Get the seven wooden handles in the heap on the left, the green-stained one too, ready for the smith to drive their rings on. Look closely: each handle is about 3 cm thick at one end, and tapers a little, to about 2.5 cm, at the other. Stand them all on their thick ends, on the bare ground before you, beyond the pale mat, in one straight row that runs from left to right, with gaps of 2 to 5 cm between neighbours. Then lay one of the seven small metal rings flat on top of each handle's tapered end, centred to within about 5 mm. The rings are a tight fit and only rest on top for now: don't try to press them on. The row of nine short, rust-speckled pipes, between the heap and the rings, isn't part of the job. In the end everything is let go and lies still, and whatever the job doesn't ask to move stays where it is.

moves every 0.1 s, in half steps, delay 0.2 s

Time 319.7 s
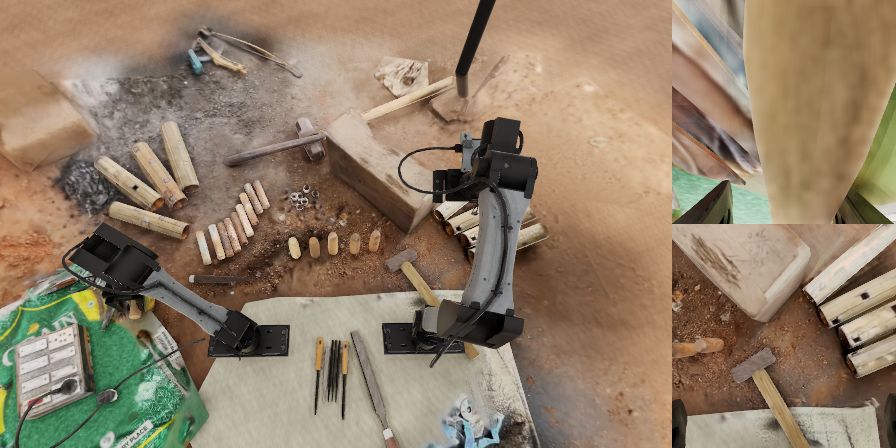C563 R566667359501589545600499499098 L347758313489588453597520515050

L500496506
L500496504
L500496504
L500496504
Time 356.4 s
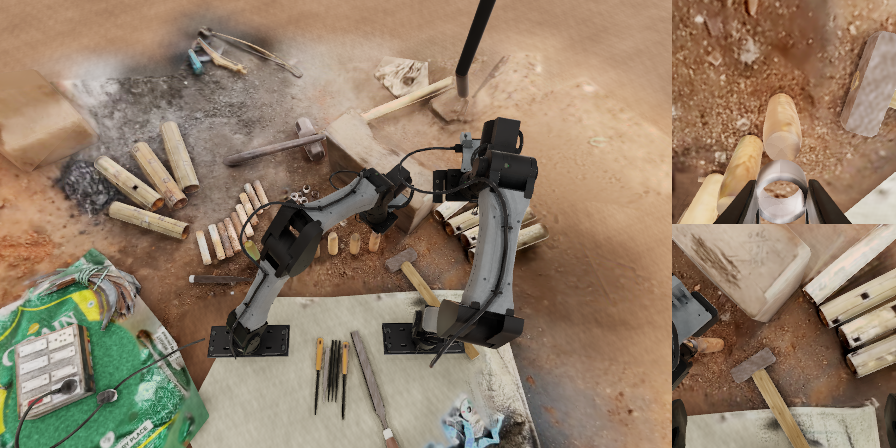C563 R566667359501589545600499499098 L527728366511599508570498429025

hold
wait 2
L502518504500500502500
L504534506498500504500
L502542504
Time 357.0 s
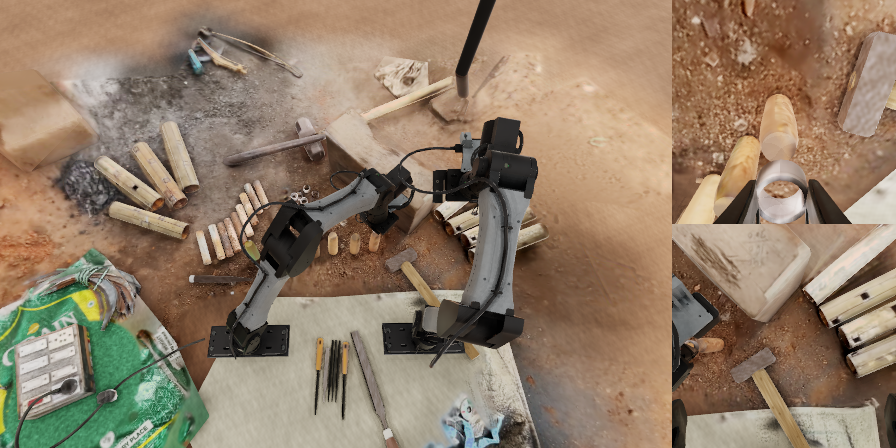C563 R566667359501589545600499499098 L528728366512599509570498429025

L498550502496500506500
L496552500496500508500
L490554495493500510500
L488552493493500510500
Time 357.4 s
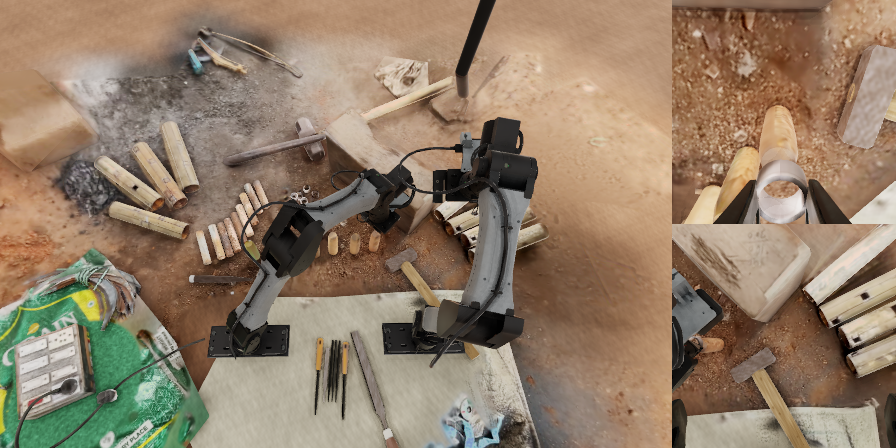C563 R566667359501589545600499499098 L530729368514598510570498429025

L487548491493500510500
L485546491493500510500
L485544491493500510500
L487542491493500510500
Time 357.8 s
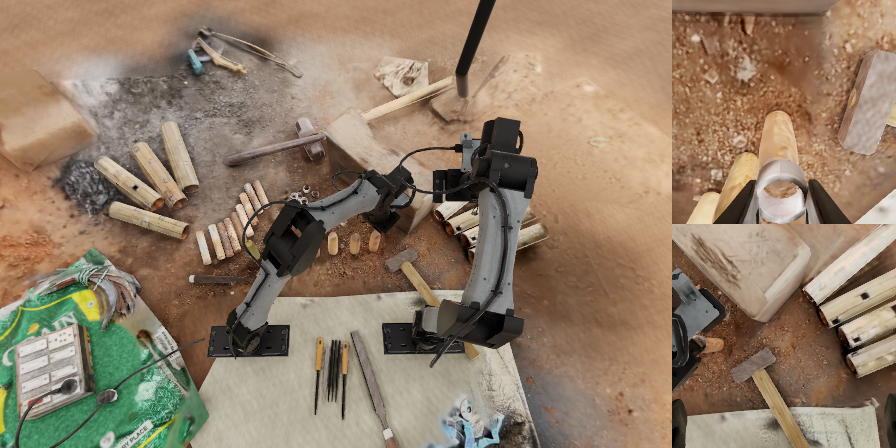C563 R566667359501589545600499499098 L530730368514598511570498429025

L487540491493500510500
L489536491493500510500
L490524495496500506500
L494510498
